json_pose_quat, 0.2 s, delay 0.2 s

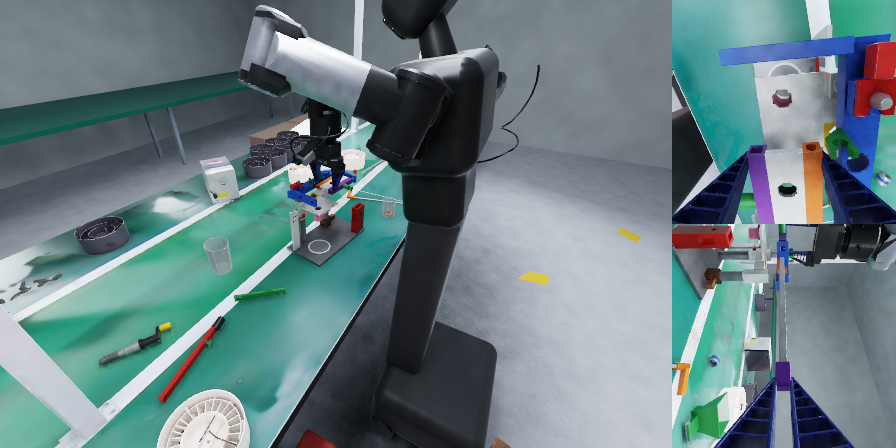R 191 -333 212, 61 79 0, -1 1 100, 14. L 277 63 219, 0 10 -100, 98 -20 -2, 65. Camera -163 769 644, 41 -72 -56, -87 -50 0
{"right": {"position": [0.191, -0.333, 0.212], "rotation": [0.235, 0.224, 0.670, 0.667], "gripper": 0.014}, "left": {"position": [0.277, 0.063, 0.219], "rotation": [0.038, -0.774, -0.631, -0.030], "gripper": 0.065}}

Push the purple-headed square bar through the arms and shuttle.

{"right": {"position": [0.192, -0.325, 0.212], "gripper": 0.000}, "left": {"position": [0.277, 0.063, 0.220], "gripper": 0.023}}
